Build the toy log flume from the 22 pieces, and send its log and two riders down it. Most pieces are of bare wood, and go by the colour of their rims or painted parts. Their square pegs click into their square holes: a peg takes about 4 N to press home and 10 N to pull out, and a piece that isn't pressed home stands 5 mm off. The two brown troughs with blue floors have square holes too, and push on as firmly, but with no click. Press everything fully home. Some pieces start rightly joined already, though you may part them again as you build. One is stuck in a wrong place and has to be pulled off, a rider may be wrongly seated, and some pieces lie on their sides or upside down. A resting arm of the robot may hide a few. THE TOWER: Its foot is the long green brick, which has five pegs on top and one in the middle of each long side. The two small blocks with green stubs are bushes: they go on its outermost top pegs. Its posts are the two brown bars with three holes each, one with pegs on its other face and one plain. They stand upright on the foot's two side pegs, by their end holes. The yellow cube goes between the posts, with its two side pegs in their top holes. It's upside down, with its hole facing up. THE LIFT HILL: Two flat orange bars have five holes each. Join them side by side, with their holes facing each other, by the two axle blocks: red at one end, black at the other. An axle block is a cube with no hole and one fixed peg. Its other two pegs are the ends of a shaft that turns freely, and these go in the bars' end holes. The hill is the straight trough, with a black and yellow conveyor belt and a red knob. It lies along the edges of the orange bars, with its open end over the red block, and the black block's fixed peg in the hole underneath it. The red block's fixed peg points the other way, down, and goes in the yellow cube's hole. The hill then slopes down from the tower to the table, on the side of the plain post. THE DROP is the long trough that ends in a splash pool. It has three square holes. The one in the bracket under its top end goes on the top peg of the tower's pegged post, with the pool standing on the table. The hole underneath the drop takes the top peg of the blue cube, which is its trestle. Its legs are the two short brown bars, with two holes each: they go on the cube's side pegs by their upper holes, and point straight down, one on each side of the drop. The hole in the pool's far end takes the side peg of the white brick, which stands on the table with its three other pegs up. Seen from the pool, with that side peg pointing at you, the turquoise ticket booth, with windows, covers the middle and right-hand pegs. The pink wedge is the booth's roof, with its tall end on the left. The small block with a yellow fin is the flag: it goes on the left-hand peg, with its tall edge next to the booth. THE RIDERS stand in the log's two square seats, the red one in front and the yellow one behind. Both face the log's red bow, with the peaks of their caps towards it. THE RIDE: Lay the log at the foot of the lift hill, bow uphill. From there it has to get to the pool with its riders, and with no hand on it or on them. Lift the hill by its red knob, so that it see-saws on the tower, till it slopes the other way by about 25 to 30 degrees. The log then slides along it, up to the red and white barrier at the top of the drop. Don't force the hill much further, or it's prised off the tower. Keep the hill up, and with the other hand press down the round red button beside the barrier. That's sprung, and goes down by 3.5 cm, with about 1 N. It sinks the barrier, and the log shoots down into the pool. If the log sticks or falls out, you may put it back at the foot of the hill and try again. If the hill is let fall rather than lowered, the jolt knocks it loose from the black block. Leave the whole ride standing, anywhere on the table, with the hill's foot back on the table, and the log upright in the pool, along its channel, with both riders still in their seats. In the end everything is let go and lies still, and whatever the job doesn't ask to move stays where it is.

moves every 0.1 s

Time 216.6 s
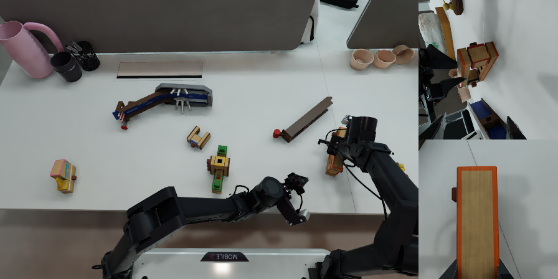C563 R605702343517586548593502464031 L564690313582538542460592496049

L480483528496492500500
L478483528495492500500
L478484527495492500500
R500491501 L477484525496493500500
R501484501 L476484525496493500500
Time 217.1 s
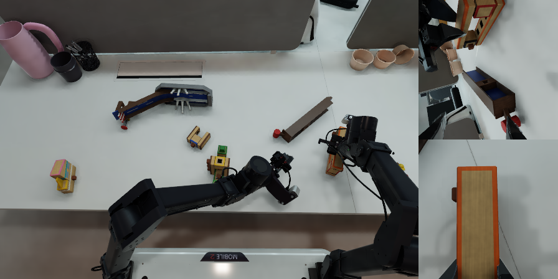C563 R605700343517585549593502464031 L553683327576541551461591486049

R496473505501496498490 L476484523496493500500
R490468507502492497490 L476486521495493500500
R490476505501493498490 L484489513497495500500
R485483509503489496490 L482488514497495500500
R480488513504485495490 L477487518496494500500
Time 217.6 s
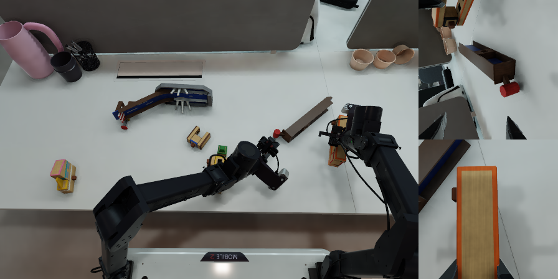C563 R601689347515582555597499475031 L543679335570544556462589477049

R475486518507481493490 L472484520496492499500
R475485520509481492490 L470483521496491499500
R473486520510481492490 L469485519496492499500
R472488518510481492490 L468488518495492500500
R472489517510481492490 L468489515495492499500
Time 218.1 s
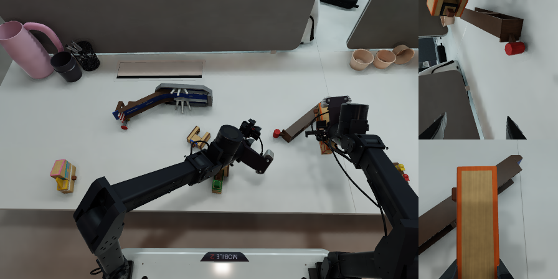C563 R589684356506573568599489503031 L529672345563547562466588467049

R472488517510481492490 L467490514495491499500
R471487515511482491490 L466490513495491499500
R470487514511482491490 L465491512495492500500
R469487512512482491490 L464493511495491500500
R468486512513482491490 L465493510495491499500
